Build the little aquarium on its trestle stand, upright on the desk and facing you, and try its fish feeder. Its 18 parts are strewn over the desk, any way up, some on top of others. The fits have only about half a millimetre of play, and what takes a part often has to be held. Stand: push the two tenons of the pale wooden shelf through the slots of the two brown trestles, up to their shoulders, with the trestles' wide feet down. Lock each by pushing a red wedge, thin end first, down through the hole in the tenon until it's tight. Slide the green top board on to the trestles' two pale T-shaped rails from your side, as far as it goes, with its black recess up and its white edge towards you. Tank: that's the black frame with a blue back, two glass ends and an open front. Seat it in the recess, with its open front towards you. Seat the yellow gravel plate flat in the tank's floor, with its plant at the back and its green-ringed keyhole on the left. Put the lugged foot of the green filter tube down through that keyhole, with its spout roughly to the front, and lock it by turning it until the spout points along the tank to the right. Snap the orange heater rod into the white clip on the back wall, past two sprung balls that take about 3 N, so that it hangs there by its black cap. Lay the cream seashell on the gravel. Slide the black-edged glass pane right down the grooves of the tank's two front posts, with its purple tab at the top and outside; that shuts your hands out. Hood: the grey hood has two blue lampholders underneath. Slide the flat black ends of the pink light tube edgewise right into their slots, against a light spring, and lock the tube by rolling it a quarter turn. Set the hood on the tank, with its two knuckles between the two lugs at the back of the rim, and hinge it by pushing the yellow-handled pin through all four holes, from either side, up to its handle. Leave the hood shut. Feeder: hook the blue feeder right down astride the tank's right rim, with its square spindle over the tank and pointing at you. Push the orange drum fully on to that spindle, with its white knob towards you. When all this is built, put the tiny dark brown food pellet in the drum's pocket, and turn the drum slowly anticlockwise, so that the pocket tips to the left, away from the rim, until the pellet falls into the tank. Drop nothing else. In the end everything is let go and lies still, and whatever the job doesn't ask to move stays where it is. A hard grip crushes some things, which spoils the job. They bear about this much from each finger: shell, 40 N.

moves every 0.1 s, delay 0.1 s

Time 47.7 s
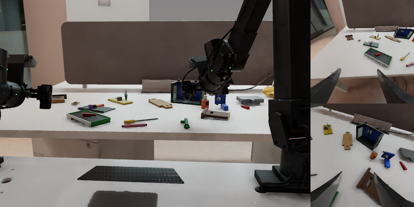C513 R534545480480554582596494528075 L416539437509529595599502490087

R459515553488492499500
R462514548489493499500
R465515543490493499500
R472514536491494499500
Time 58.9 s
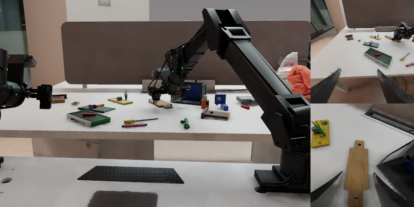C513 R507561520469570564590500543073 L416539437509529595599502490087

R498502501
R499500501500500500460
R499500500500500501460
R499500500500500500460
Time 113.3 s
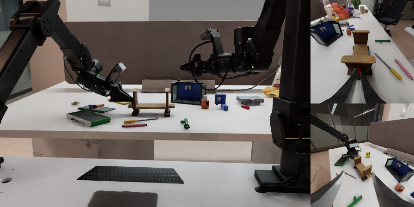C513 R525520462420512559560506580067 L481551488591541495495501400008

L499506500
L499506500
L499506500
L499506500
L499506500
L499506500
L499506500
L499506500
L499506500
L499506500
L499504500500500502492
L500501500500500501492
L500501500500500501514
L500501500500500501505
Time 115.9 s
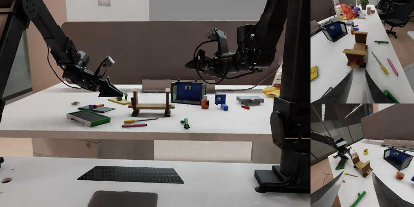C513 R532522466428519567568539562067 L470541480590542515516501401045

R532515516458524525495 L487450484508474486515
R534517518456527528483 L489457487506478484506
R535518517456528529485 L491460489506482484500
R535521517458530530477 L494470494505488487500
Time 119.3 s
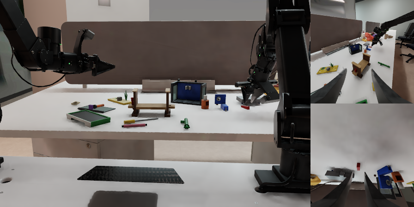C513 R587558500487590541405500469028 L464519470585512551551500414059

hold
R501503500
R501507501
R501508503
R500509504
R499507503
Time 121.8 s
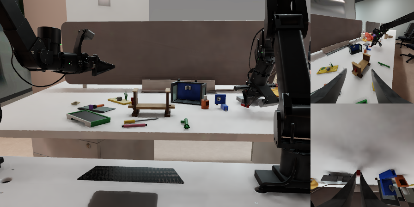C513 R587559502487590541405500469008 L464519470585512551551500414059

R485461496504481496492
R472455492506466493492
R465464490510453490492
R462476490514445489492
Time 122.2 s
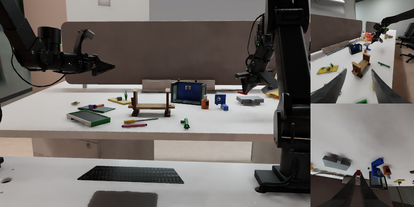C513 R580545500480589542420510440008 L464519470585512551551500414059

R465488490517443488492
R468492490519443487492
R468491493523443487492
R468491494525444488492
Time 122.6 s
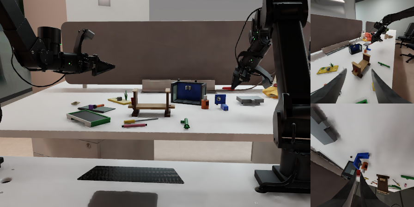C513 R569543497463585539479533408008 L464519470585512551551500414059

R468492494528445489492
R469492493530445490492
R469492494532446491492
R469492494534447491492
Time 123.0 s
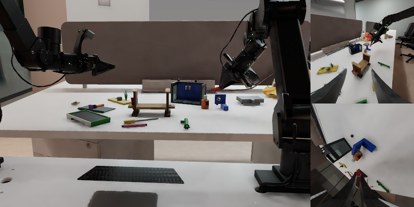C513 R558542495447578535541559431008 L464519470585512551551500414059

R469493493537449492492
R468493493538450493492
R468492494541451495492
R467492493542452496492
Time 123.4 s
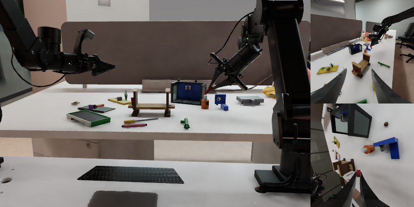C513 R547542493434569530571570496008 L464519470585512551551500414059

R467494492543454497492
R468494493545455498492
R468496492546457499492
R467498491546459501492
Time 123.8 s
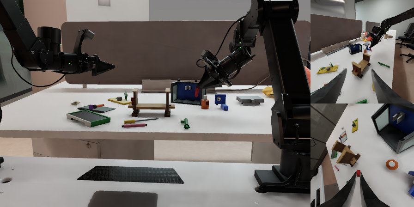C513 R537541490423559524560554559008 L464519470585512551551500414059

R467500491542464502492
R467501492539467503492
R467503493530473504492
R468506494523478505492
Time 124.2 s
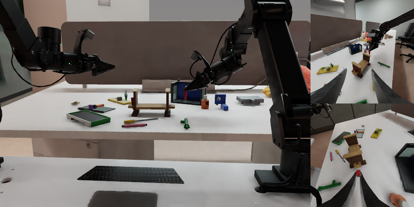C513 R524543486414549513521512597008 L464519470585512551551500414059

R473505497514486504492
R478503499508491504492
R485500501503495503492
R489499501501496503492
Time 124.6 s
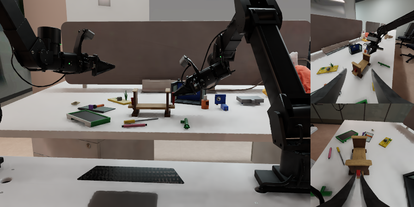C513 R516546485412547507508500600008 L464519470585512551551500414059

R493499500500497503492
R494499498500498503492
R495498498500498503492
R496498498
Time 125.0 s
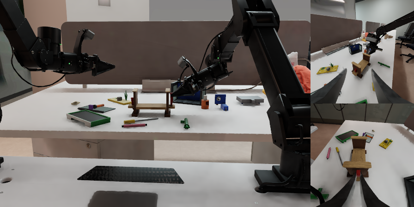C513 R515546486411546506507500600008 L464519470585512551551500414059

R497498498
R497498498
R497498498
R497498498
R498498498
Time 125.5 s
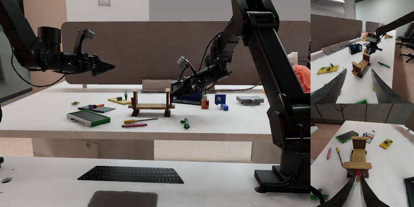C513 R514546486411545505506500600008 L464519470585512551551500414059

R499498499
R500498500
hold
hold
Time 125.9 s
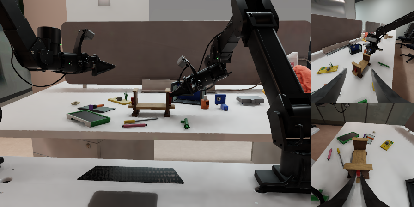C513 R514546486410544505505500600008 L464519470585512551551500414059

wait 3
R499501500500499501492
hold
hold
R500501500
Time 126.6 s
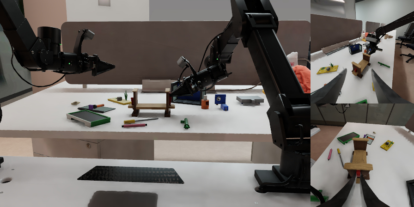C513 R514546485410544504505500600008 L464519470585512551551500414059

R500502500
R500503500
R500504500
R500505500
R500505500
R500508500
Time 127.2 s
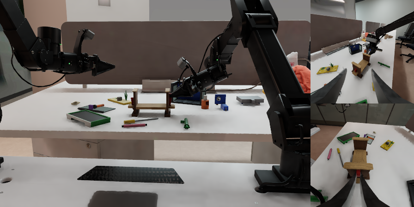C513 R514547486410543504505500600008 L464519470585512551551500414059

R500510500
R500512500
R500510500
R499508500
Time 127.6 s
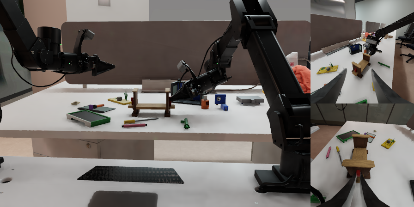C513 R514550485410543504504500600008 L464519470585512551551500414059

R500508500
R500510500
R501511500
R501511501
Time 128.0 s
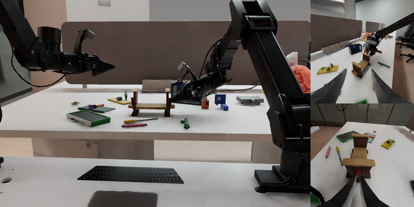C513 R514550486409541504504500600008 L464519470585512551551500414059

R501511500
R501511500500501497492
R501511500500501497492
R501511500499501496492
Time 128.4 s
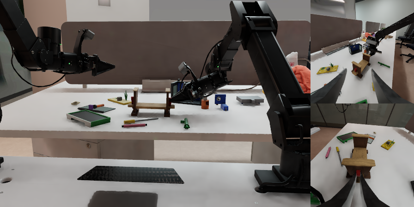C513 R514550486408539504504499600008 L464519470585512551551500414059

R501511500499501495492
R501510500499501495492
R501510500499501495492
R501510500499501496492
R501510500499501496492
R501510500499501496492
R501510500499501496492
R501510500499501496492
R502510500499501496492
R502510500499501496492
R502510500499501496492
R501506500499501496492
R501503500499501496492
R501505500499501496492
R501507500499501497492
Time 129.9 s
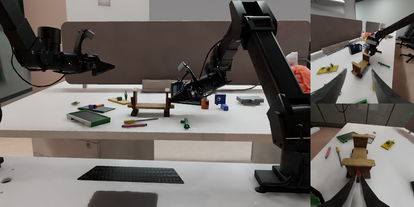C513 R513550486409540504504499600008 L464519470585512551551500414059

R502508500
R502510500
R502511500499501497492
R502512500499501497492
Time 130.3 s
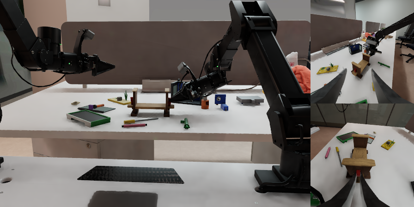C513 R513550486408540504504499600008 L464519470585512551551500414059

R502512500499501497492
R502512500499501496492
R502512500499501496492
R502512500499501496492
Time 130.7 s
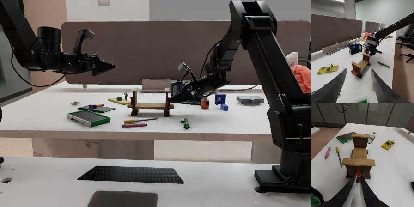C513 R513550486408539504504499600008 L464519470585512551551500414059

R502512500499501496492
R502512500499501496492
R502512500499501496492
R502512500499501496492
R502512500499501496492
R502512500499501496492
R502512500499501496492
R502512500499501496492
R502512500499501496492
R502508500499501496492
R501503500499501496492
R501505500499501496492
R501508500499501497492
R502509500
R502510500
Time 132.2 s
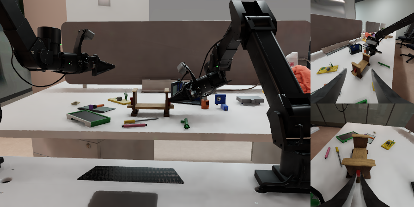C513 R513550486409540504504499600008 L464519470585512551551500414059

R502512500499500497492
R502513500499500497492
R502513500499501497492
R502513500499501496492
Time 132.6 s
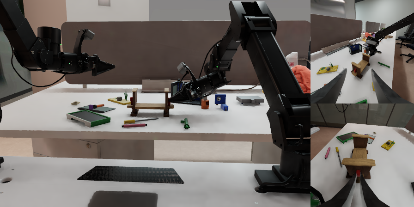C513 R513550486408540504504499600008 L464519470585512551551500414059

R502513500499501496492
R502513500499501495492
R502513500499501495492
R502513500499501495492
R502513500499501495492
R502513500499501495492
R502513500499501495492
R502513500499501495492
R502513500499501496492
R502513500499501496492
R502513500499501495492
R502508500499501495492
R501503500499501495492
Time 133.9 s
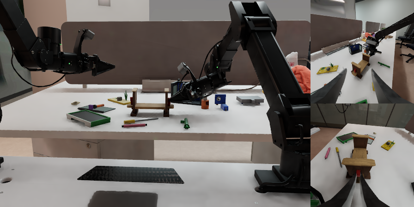C513 R513550486408539504504499600008 L464519470585512551551500414059

R501506500499501496492
R502508500499501497492
R502510500499501497492
R502511500499501497492
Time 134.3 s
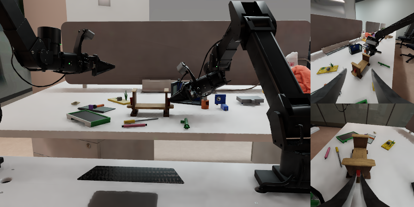C513 R513550486409540504504499600008 L464519470585512551551500414059

R502513500499501497492
R502514500499501497492
R502514500499501496492
R502514500499501496492
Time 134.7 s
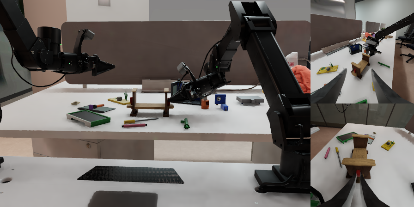C513 R513551486408539504504499600008 L464519470585512551551500414059

R502514500499501496492
R502514500499501496492
R502514500499501496492
R502514500499501496492
R503514500499501496492
R503514500498501496492
R503514500498501496492
R502514500499501495492
R503513500499501495492
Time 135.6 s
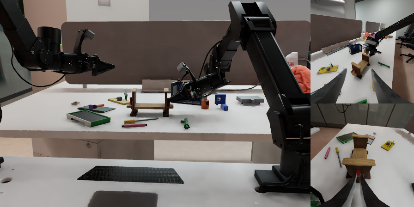C513 R513551486408539504504499600008 L464519470585512551551500414059

R503514500499501495492
R503514500499501495492
R502509500499501497492
R501504500500500499492
R501504500500500499514
R501504500499500499513
R501504500499500499510
R500494500
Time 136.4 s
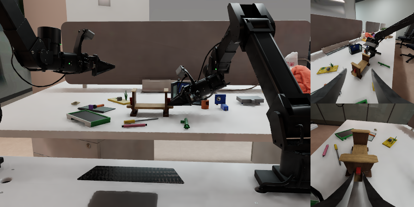C513 R513554486410543503504500600019 L464519470585512551551500414059

R500491501501500503500
R500491501501500503500
R508484501502501504500
R516478500502503504500
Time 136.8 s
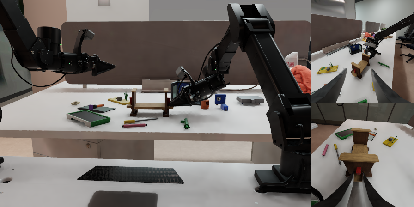C513 R513553485409542504504500600019 L464519470585512551551500414059

R519479486502504503500 L490498496497494502500
R516484471501503502500 L479496493494489503500
R509486452499504499500 L463495487489482506500
R504485440497504496500 L452498484484476508500
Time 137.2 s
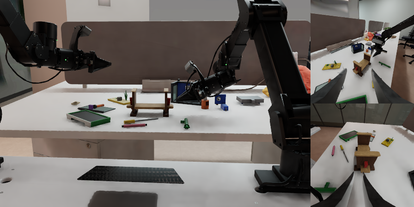C513 R519549477409542508509500600019 L459517468580516558559499419059

R481488444492509484535 L442499480480471511500
R459494452487513474535 L437503477477469513500
R440498464489521472540 L439503478478471513500
R439502474492529474536 L445504478479474513500
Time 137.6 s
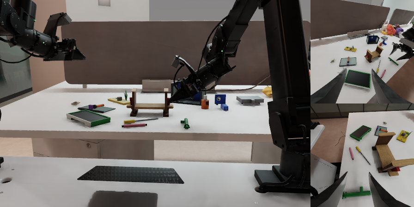C513 R505544453425565511521507597061 L435512461547542578587494450059

R437504487498534484526 L456505481482479511500
R436503494503537492511 L463503483485483509500
R434505506506534501500 L474503488489489506500
R433506517507531506500 L482502491493492505500
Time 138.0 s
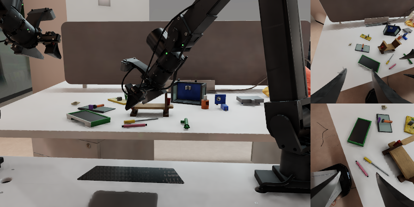C513 R478546446446576536556500583086 L421512455524560577596497472059

R440508529506520507500 L488502493495495504500
R447508537504512505500 L489501495496496503500
R458508537502506503500 L493500497497497502500
R466509530502503502500 L497501498
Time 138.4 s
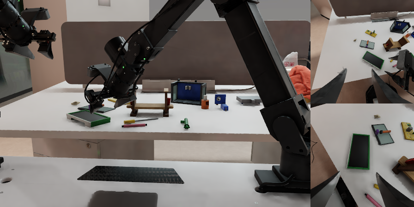C513 R457551457449571548569501573086 L417512454518564575597500478059

R476508521 L499501499
R482507516
R489504511
R493503508
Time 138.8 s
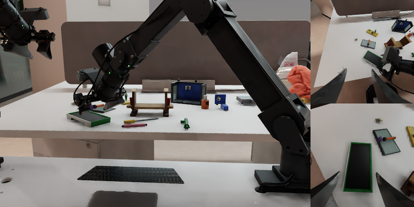C513 R450555463448571548569501573086 L417512453517565575598500478059

R497502506
R498501506
R499499505
R499498504
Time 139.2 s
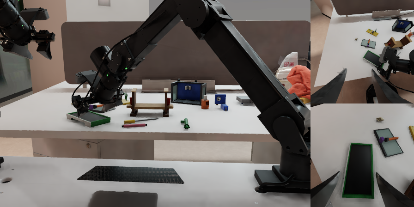C513 R448556463448571548568501573086 L417513453516565574598500479059

R500497504
R500497504
R500497504
R500497504
R499497504
R499498503
R500499502
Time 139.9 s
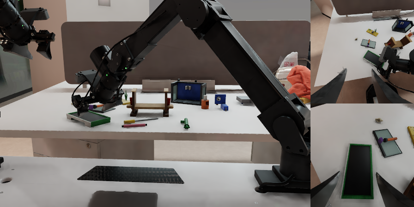C513 R448555464449570549569500572086 L417513453516565574598500479059

hold
hold
hold
R498504502
R495507504
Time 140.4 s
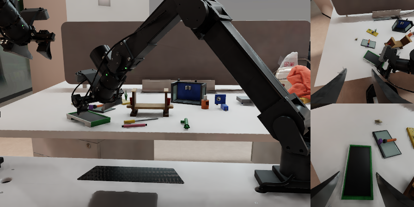C513 R448556465448570549569500572086 L417513453516565574598500479059

R494508505
R495506505
R496503505
R496503504
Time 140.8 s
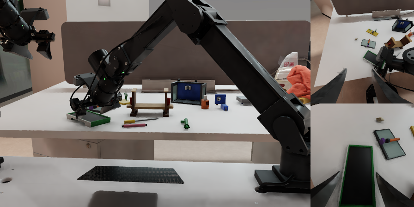C513 R446559466449570549569500572086 L417513453516565574598500479059

R496504504
R496505504
R497504503
R498501502
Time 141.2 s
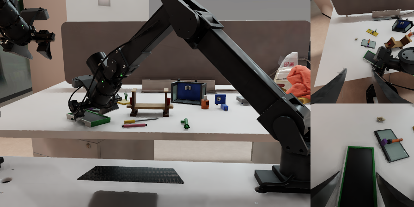C513 R444561468448570549569500572086 L417513453516565574598500479059

R499501501
R500500500499500500460
R500501500499500500460
R500500499499500500460
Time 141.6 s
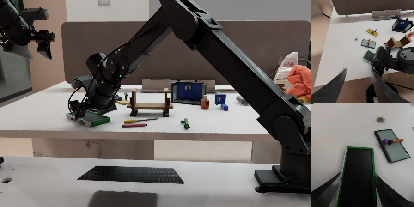C513 R444561468448570549570501572076 L417513453516565574598500479059

R500500499500500500460
R500500499500500500460
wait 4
R500492499
R500484499
R502476499500499499490
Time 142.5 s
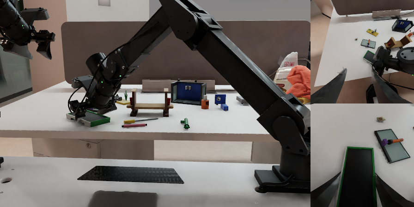C513 R445560467449571549570501572076 L417513453516565574598500478059

R502468501501498500490
R517459499500489497490
R531456496499481493490
R549457495499473492490 L511507507499509501500
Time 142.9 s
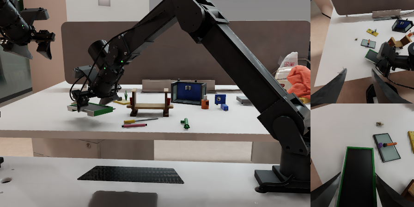C513 R450548467447574542562500579076 L417513453516565574598500479059

R557464491498468492490 L522513514497517502500
R561475486497466496490 L534518521497526502500
R562483483498466500490 L540519525498531502500
R556493484499470505490 L547524529499537501507
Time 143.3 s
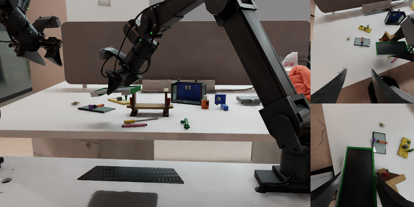C513 R474538465441579518530500595076 L427520460533570563589500453059

R550498486501473508490 L553526531501541499507
R539502493502480509490 L556527532503541497508
R530503499503485510490 L556526531504541494505
R515502504503490508490 L555526530505538492500
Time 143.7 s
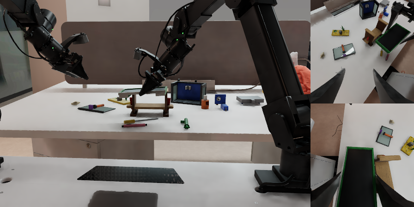C513 R491539464433574505510502600076 L444531472558570541561497421068

R505503507501494505490 L554526527506537490500
R498504506500497503490 L549524522505532489500
R497502504500498503490 L545521518505528488500
R496499503500498503490 L537516513504522489500
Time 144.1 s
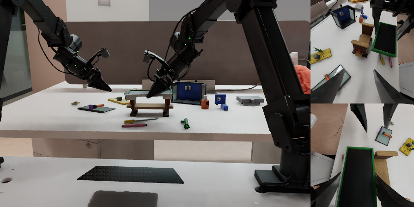C513 R495542467430572503505500600076 L465543485579560514519498402069

R496498503500498503490 L533513509503519490500
R497498500500498503490 L524508505502513492500
R497498498 L518506501500510493500
R497497498 L512501499500506495500
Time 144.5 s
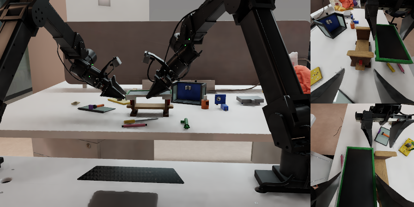C513 R494542468430571503505500600076 L474548489584554502502500400069

R497497498 L509500497499504496500
R497497498 L507499496499503497500
R498498498 L505498496499502497500
L503498495499502498500
